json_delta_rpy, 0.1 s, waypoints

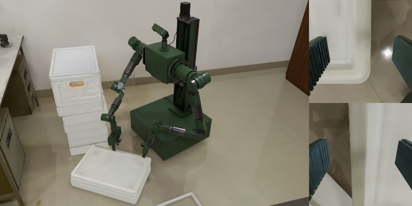R 527 -29 149, 0 -1 -100, 80 60 0, 60. L 378 172 151, 16 -22 -96, -80 -60 1, 59. Base. Head -9 49. Camera 1205 1452 1666, -48 -67 -56, -81 58 0

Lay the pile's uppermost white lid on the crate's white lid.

{"right": {"position": {"x": -0.1, "y": -0.2, "z": -0.2}, "rotation": {"roll": 0.6, "pitch": -0.3, "yaw": -0.2}, "grip": 0.68}, "left": {"position": {"x": -0.2, "y": 0.3, "z": -0.1}, "rotation": {"roll": -0.2, "pitch": 0.0, "yaw": 0.4}}, "base": {"forward": 0.0, "left": 0.1, "turn_left": 0.0}, "head": {"pan": 0.2, "tilt": -0.7}}
